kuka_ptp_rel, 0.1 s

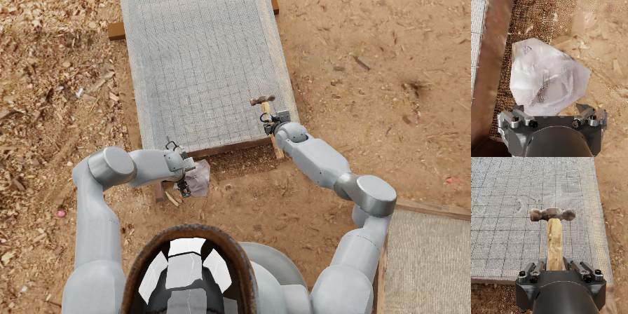R joints -5 61 -55 57 84 -26 17, 682 -166 146, 57 15 -81, 26 -97 0, 32. L joints -12 -74 119 -57 -84 22 12, 467 186 16, 6 -2 -100, -92 -39 -5, 96. Camera 51 -44 1461, 35 1 -94, 0 -100 -1

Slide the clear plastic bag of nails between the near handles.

R: PTP_REL {A1 0.67, A2 2.99, A3 -0.30, A4 -5.57, A5 -0.80, A6 0.09, A7 -2.73}
R: GRIP(0.0)
L: PTP_REL {A1 0.43, A2 -0.26, A3 -0.73, A4 0.27, A5 -0.39, A6 -0.79, A7 0.22}
L: GRIP(96.6)
